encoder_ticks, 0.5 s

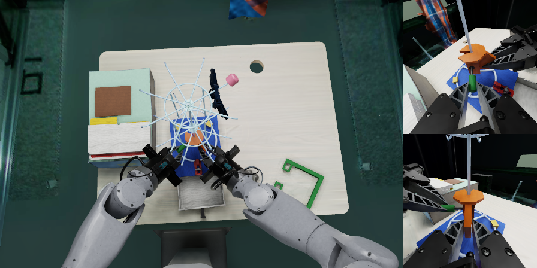R joints -83 -55 25 -72 31 -24 -7, 364 -49 110, 73 59 -35, 64 -77 2, 10. L joints 104 -72 -63 -90 13 13 -17, 352 21 116, 60 -52 -61, -75 -63 -20, 14. Camera 149 -38 1163, 23 -1 -97, -5 -100 0
1102,1427,2330,1228,2405,1775,1973,10,3227,1230,1329,1021,2195,2195,1856,14

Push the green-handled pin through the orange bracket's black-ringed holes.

1102,1428,2330,1227,2404,1775,1973,0,3205,1212,1339,1038,2201,2205,1856,0
